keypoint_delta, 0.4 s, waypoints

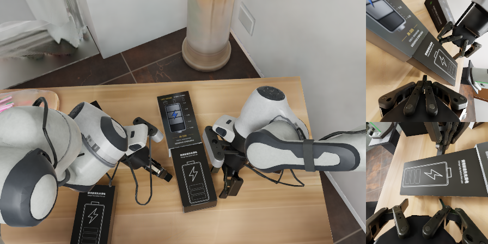R 100 1250 437, -32 88 -34, -22 28 93, 87. L -45 1243 459, 63 75 -20, 51 -60 -61, 0. Camera 1274, 0 89 46, 100 0 0

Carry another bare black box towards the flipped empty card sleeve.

R509485503485524531484485548 L506480479480520510474519519
